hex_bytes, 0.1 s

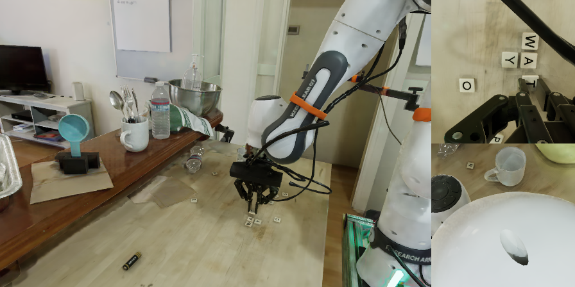R 140 493 686, 0 100 -1, -93 0 36, 17. Camera 518, 2 38 92, 100 -5 0

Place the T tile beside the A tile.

7FF7FE816800800800FFF
